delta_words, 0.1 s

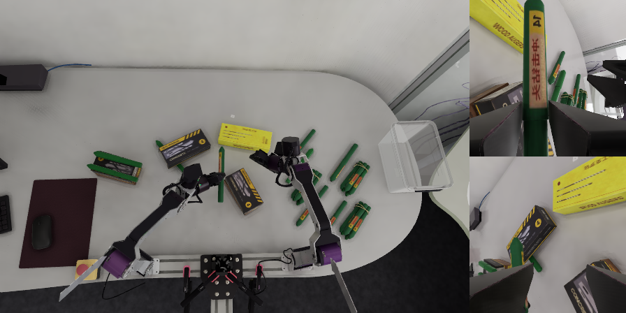R 136 1101 381, -61 70 37, 71 69 -14, 48. L 6 1135 326, 69 54 48, 62 -78 -2, 21. Camera 1301, 5 94 33, 100 -5 0

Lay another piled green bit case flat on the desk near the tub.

R left 26 up 2 near 8 tipaway 1 ccw 2 tipleft 3 open 1 L right 2 up 5 away 1 tipaway 1 tipright 1 close 21
